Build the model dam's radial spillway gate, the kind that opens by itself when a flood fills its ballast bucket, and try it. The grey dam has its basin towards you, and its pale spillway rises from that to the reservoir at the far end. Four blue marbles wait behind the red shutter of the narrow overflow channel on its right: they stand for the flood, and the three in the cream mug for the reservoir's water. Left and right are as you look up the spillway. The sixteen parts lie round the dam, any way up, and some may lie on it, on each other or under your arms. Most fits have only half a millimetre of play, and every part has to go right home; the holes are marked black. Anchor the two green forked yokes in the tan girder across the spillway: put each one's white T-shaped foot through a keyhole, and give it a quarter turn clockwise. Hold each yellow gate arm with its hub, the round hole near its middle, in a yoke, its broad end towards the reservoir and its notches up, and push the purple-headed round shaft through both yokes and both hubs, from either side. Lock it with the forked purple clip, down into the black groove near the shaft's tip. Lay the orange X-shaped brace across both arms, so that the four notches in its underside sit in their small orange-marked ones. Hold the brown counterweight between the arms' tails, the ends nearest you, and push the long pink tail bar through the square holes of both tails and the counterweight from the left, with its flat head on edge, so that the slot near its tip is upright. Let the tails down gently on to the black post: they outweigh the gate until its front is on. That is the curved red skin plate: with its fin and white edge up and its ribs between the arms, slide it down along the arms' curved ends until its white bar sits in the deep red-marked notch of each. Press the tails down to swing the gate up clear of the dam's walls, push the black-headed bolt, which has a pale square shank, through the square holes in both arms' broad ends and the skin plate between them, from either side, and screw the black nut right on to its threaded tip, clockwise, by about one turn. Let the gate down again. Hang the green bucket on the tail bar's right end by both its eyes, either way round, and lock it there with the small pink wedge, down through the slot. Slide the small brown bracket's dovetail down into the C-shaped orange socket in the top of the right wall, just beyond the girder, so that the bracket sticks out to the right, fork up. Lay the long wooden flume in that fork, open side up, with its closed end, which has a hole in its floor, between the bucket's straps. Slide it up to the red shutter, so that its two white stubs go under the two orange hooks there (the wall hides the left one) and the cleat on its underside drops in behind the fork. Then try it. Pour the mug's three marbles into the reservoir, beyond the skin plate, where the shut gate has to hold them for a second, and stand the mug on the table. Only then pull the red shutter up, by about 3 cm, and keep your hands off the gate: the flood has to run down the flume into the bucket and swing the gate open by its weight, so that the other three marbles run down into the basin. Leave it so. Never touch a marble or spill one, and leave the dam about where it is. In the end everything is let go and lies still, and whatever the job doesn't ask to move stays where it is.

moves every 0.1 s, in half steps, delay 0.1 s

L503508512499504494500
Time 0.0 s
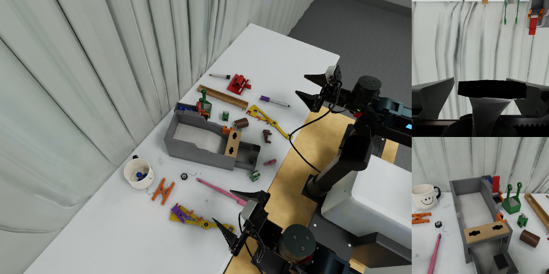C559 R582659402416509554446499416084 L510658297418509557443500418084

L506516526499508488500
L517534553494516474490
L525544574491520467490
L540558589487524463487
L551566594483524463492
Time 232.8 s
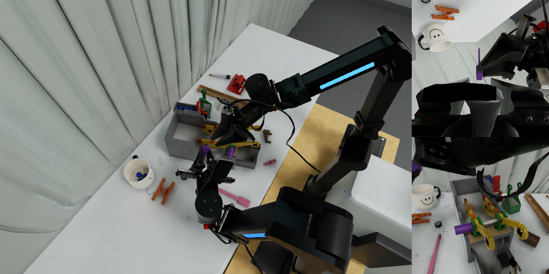C559 R505655340422537450532456416034 L499657338494501600415448496024

R483506493
R486504495
R486502495
R486504495
R488506495
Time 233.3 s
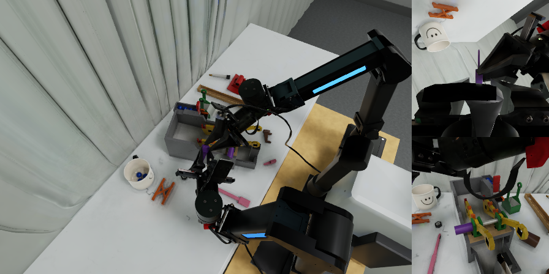C559 R501656338421537450533457416034 L499657338494501600414448496024

R490506497
R492504497
R490504497
R492502499
R496502502
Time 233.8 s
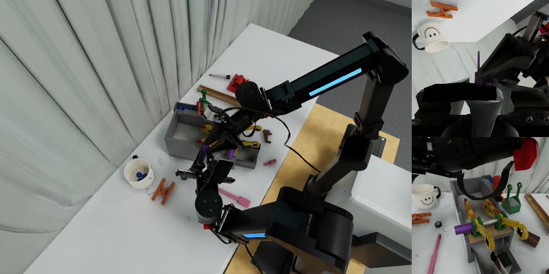C559 R499657337421537450533457416034 L499657338494501600414448496024

R498500502500500500466
R498500502500500500466
R498502502500500500482
R502502498500498500490
R502500498500498500490
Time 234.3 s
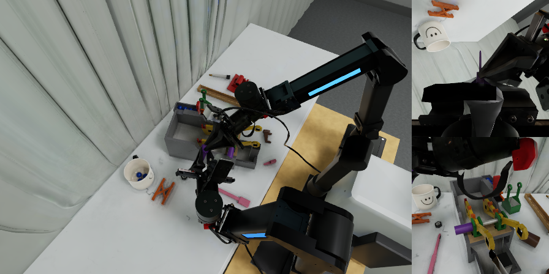C559 R498657337421537451532457416011 L498657338494501600415448495024

R502500498500500500490
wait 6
R501506510504504496490 L500500500500500500514
R502510522505508491490 L500500500500500500510
R513520549512518481490 L500500500500500500507
R519526575520526474490
R535536597527534463490 L500498498
R548540606530536457490 L497498494
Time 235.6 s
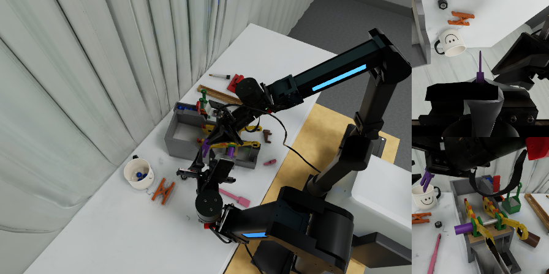C559 R501661346421550464517461409011 L499658338495502600414449497033

R566530606532534455490 L498498480
R578526605534532455490 L499498468
R587522598534528457490 L496494456500496498500
R591520592532524457490 L489490449499492494500
R575518571525518466490 L467484451498476482500
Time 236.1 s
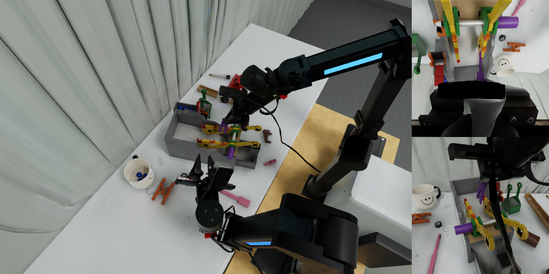C559 R517666369439579499484486402011 L498657331491501600414449493033

R559518553518512476490 L452480456497464470500
R535516527511506487490 L440480455496452460500
R517514514505504493490 L435484452496446456500
R507508507 L440488441496442456505
R503502506 L448490434496440456505
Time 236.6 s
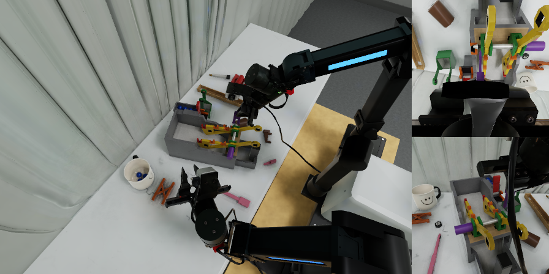C559 R526670377450586511476498403011 L488652321464508593411468468033

R503500506 L461494425496440458500
R503500506 L470498416498440460500
R503500506 L486502409499440464500
R502500504 L499502404497438466500
R502500504 L515502398495438468505
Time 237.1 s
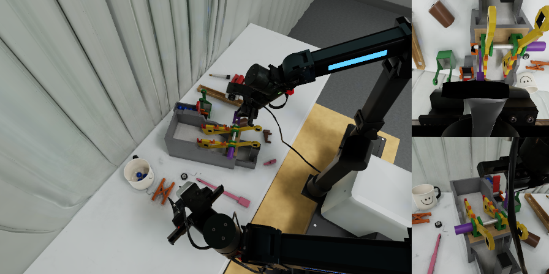C559 R526670377450586511476499403011 L480650300427530562434494425037

R502500504 L526506393495436468505
R502500504 L539508396495440472505
R502502504 L545508401496444476500
R502500504 L538504428497460484500
L527500449497472490500
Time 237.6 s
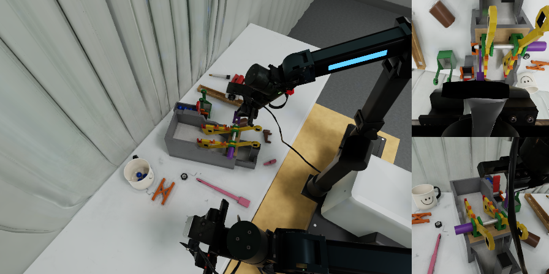C559 R526670377450586511476499403011 L488652277416549522475501403044

L514494475498488496500
L503490490
L498488498
L496486500
L496486500
